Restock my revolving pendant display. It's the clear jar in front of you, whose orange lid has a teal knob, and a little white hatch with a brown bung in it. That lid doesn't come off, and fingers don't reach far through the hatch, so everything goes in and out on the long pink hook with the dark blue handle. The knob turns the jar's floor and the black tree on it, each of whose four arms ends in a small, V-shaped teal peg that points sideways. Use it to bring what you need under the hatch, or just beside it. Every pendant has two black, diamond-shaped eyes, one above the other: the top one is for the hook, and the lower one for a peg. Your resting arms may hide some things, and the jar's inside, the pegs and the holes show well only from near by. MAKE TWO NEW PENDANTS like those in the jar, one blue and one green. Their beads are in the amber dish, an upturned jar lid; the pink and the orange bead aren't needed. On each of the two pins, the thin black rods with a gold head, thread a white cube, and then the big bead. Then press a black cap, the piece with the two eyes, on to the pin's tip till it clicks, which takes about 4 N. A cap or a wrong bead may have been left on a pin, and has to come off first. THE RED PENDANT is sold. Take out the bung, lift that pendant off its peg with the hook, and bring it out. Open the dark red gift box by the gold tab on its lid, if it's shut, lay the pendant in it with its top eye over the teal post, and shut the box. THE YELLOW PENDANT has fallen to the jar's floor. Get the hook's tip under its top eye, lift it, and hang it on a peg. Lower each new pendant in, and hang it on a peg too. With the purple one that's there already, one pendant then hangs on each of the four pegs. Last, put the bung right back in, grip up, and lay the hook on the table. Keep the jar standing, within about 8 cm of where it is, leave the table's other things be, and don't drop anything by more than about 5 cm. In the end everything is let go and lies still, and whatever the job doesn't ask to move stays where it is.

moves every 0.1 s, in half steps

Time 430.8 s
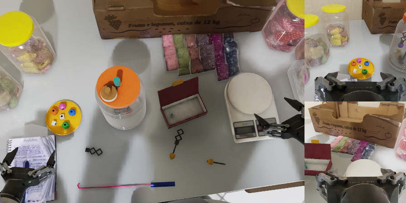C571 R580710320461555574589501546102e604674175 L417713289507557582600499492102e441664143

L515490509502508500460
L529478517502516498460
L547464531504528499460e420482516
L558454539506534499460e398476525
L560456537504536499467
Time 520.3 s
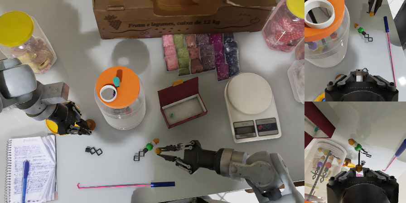C571 R500727288414545523491531405017e598688187 L451721300541590487499486401013e396581260

R484506497529484499490 L527486497495488483490e473522479
R496504497555470487490e551492523 L541478489490482474490
R499504496575460481490e571488535 L545476486489478470490
R499504494587454477490 L545476488489480472490
R497504491592452476490 L547476486489480472490
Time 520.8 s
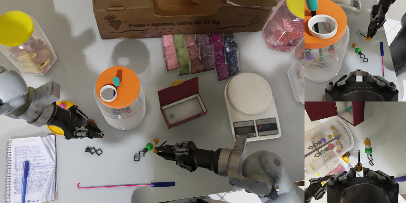C571 R499727289413544523525580445017e609687193 L462715297563577488511475404013e388588254

R497502491589452477490e571482547 L547476486489480472490
R497502491589452477490e590476567 L548476482487480469490
R498504487590450475490 L548476482487480469490
R497504485590448475490 L548476482489480470490
R498504489590450475490e591456604 L550474480489480470490
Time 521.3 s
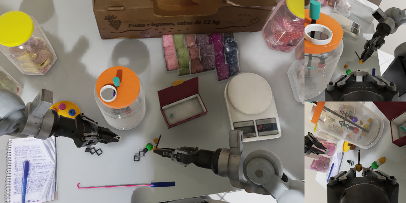C571 R499727290413543524549578538017e626681207 L475709293583555495520461410013e382597247

R499504492579458479490e580456599 L548476482487482471490
R500506486566462481490 L546478484489482472490
R500506490534478490490 L544482483490484476490e482542476
R499504492507494497490 L537488484491486480490e485536483
R501504496 L526492490496492487490
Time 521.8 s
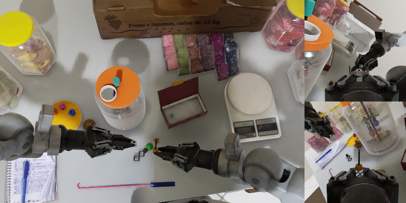C571 R499727289413543523545551573017e637675221 L485705289593536503523448418013e378606243

R501504496 L519502493497496493490
R499502496e508494514 L519506497
R499502496e509492516 L517508493
R501502496 L515506495500500498490
L513506496
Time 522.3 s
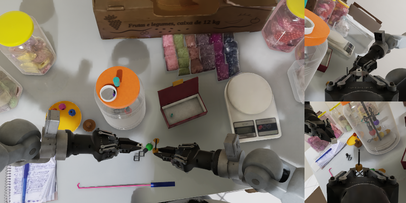C571 R499727288413544522545552573017e638675222 L489706288594534504523447419013e378608245

L511506498500498498490
L511504498
L513504496498500498490
L511502498
hold
